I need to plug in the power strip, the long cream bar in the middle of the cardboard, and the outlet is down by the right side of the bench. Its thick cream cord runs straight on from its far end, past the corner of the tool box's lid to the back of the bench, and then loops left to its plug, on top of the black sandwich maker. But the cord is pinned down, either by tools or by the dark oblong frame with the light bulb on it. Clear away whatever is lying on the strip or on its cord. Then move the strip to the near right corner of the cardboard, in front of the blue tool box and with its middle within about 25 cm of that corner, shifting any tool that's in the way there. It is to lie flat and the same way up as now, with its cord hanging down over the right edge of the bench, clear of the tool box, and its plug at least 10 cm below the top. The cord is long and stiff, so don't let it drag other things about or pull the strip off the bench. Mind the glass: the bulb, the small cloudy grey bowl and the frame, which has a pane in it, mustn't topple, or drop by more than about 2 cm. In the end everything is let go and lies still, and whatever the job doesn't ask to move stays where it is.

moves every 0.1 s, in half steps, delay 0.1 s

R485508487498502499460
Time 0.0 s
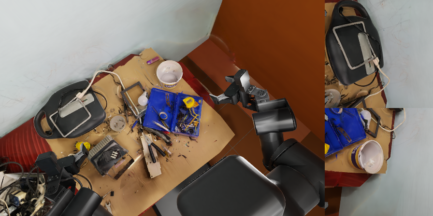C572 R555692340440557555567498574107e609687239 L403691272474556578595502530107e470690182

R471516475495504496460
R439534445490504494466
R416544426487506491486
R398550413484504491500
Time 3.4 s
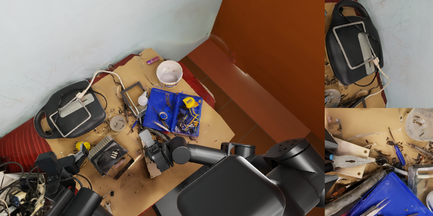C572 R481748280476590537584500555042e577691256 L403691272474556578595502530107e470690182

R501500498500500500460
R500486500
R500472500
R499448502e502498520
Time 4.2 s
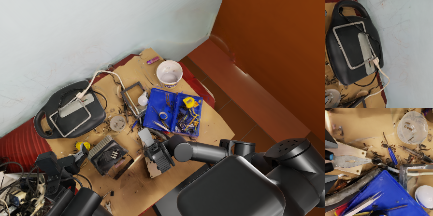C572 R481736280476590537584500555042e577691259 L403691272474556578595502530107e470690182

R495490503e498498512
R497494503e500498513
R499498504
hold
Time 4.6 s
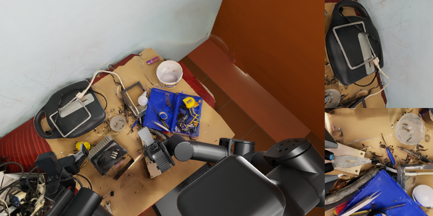C572 R481734280476590537584500555042e577691260 L403691272474556578595502530107e470690182

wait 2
R516494509500502500490
R535492517500506500490
R572486535500514500490
R602480547500520500490
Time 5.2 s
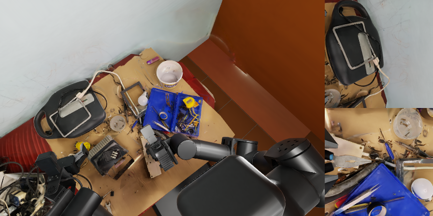C572 R486733283477590538585500552042e582691260 L403691272474556578595502530107e470690182

R618480556500522500490
R621480555498522499490 Le489496488
R624488558498526499490e570492442 L510510513498498499460e491498498
R623494559497530500490e582484478 L517520523495496496460
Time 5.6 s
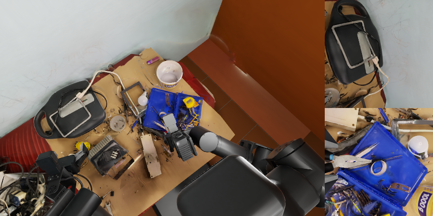C572 R508728294482589541592500539042e597690254 L403691273474556578595502531103e470690182

R623502565500528497490 L549540560495496488460
R621506568501530498490 L564552583492494485460
R621514568501532498490 L578558600491496482460
R619518567498532499490 L576558602493494484473
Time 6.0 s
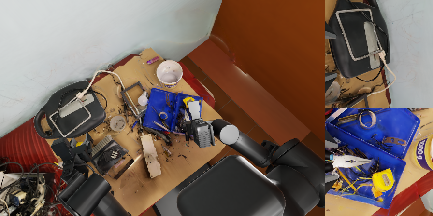C572 R535729310493589544599501515042e613686250 L413702286474564572593496536038e474690192

R618518568498530499490 L579560601494494482488
R618520571500532497490e531484479 L581560603493494481500e491488550
R601536560500528497490e515492476 L570560594489492482500
R582552546500522500490 L567560594487492484500
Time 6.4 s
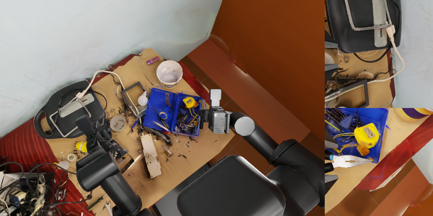C572 R555732322501590544600501497042e621682248 L427714304479570568590488541027e477689204

R549572523498512499490 L569562595490492484500
R523586507498506499490 L570562594490492484500
R504576495 L562560581489492485500
R500560494 L557550575489494488500
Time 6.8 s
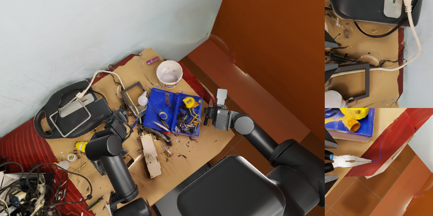C572 R564747327505590544599501489042e621682246 L442727323483577561585480549027e472685213

R498538499 L540532552492496491500
R498524499 L524518534495498496500
R497510500 L508508515
R498504499 L503502503
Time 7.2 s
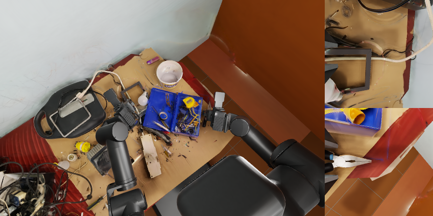C572 R564754327505590544599500489042e620683246 L449734333485580558583478552026e469681222

hold
hold
hold
hold
hold
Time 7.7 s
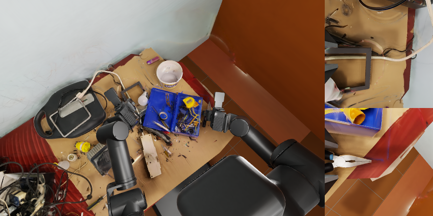C572 R564754327505590544599501488042e619683246 L449733333485580558583478552026e468680222

hold
hold
hold
R500500500500500500514
R500500500500500500514
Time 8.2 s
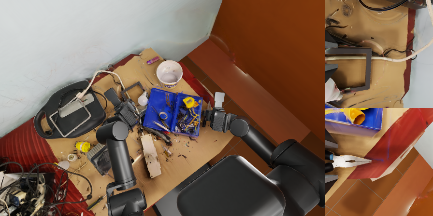C572 R564754327505590544599501488042e619683246 L449733333485581557582478552026e468680222

R500500500500500500512
hold
hold
hold
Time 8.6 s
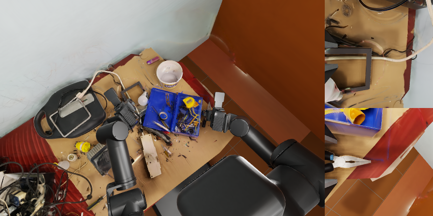C572 R564754327505590544599501488055e620683246 L449733333485581557582478552026e468680222

hold
R500476497 L498520506498500499500
R499452492 L497542513
R497412485501490498500 L496554515
R498382477501480498500 L496558515498502499500e480482517
R497396482503464500500 L495548509e479482516
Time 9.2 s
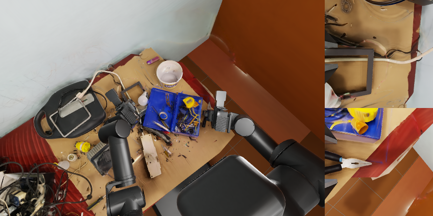C572 R562741324503590543600500493055e623681245 L449742335487581557582477552026e467678224

R497426482503450500500e558460531 L489534504
R502456488503460497500e542468528 L497516503
R504472495503476497500 L502504501
R501488496501488498500 L503498505e487496500
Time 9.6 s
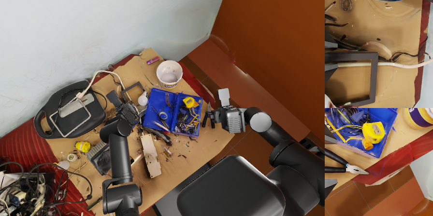C572 R561728320490590543598500521055e632675250 L447748336487582556582478552026e464676227

R503496500 L502498504e487496500
L493500499
hold
L506500502
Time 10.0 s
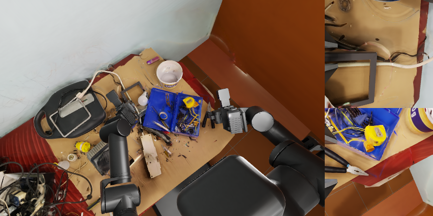C572 R561727320489590543597500524055e634673251 L447748336486581556583478552026e463675227

L506500500
hold
hold
hold
